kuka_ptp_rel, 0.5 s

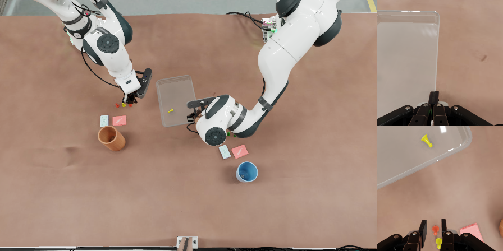R joints 2 8 34 -142 -11 151 -30, 385 -226 95, 4 3 -100, 97 -23 3, 26. L joints -20 58 -26 -76 -6 105 132, 426 60 30, -60 -13 -79, -21 98 0, 2. Camera 866 32 1037, -35 -2 -94, 0 100 -2

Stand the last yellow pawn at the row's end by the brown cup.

R: PTP_REL {A1 10.37, A2 3.95, A3 -7.04, A4 6.88, A5 0.93, A6 -2.40, A7 47.25}
R: GRIP(24.5)
L: GRIP(0.0)
